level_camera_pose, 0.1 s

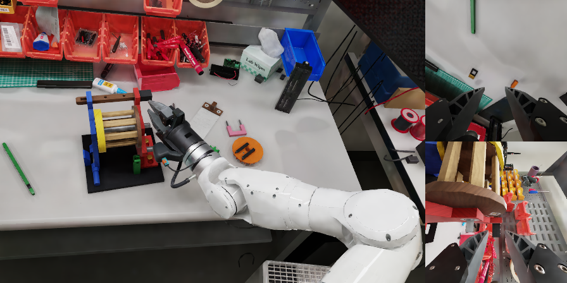R -19 680 596, -69 0 73, 0 -100 0, 30. L -521 722 559, -16 95 27, -65 11 -75, 37. Camera 858, 15 79 60, 98 -18 0
R495670399431500573500400500030 L370680390484595527435511425037

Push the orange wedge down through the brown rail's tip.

R495670399432500573500400500030 L364685388483594529429509430035
